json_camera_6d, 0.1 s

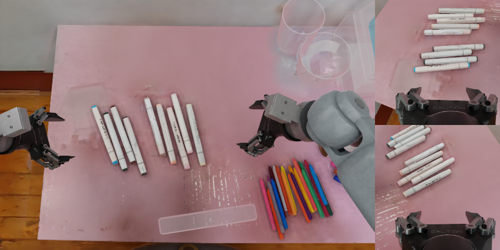R 129 3 1053, -42 3 91, 34 -92 19, 88. L -269 31 1048, 42 5 90, 31 93 -20, 88. Camera 1097, 0 -28 -96
{"right": {"position": [0.129, 0.003, 1.053], "rotation": [-0.843, -0.385, -0.376, 0.338, -0.922, 0.189], "gripper": 0.088}, "left": {"position": [-0.269, 0.031, 1.048], "rotation": [0.852, -0.361, -0.379, 0.307, 0.931, -0.196], "gripper": 0.088}}

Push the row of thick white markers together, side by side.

{"right": {"position": [0.089, 0.005, 1.074], "rotation": [-0.909, -0.236, -0.343, 0.156, -0.957, 0.243], "gripper": 0.083}, "left": {"position": [-0.258, 0.017, 1.074], "rotation": [0.912, -0.215, -0.350, 0.133, 0.961, -0.243], "gripper": 0.085}}
